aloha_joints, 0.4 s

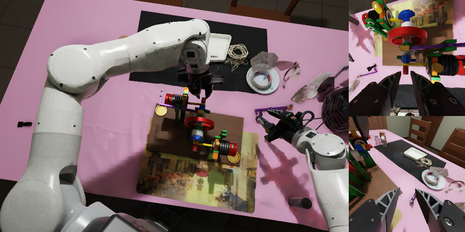R joints -12 -39 -5 -73 56 8 38, 562 -142 152, 37 68 -63, 91 -40 11, 34. L joints -10 -62 22 -66 -18 -37 -69, 499 90 188, -10 -26 -96, -35 91 -21, 22. Camera 152 -5 960, 28 17 -95, 53 -85 0
[-0.180, -1.084, 0.391, -1.153, -0.308, -0.654, -1.201, 0.27, -0.217, -0.674, -0.090, -1.281, 0.975, 0.145, 0.657, 0.43]

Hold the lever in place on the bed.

[-0.180, -1.084, 0.391, -1.153, -0.308, -0.654, -1.201, 0.26, -0.449, -0.668, -0.062, -1.292, 1.088, -0.046, 0.349, 0.37]
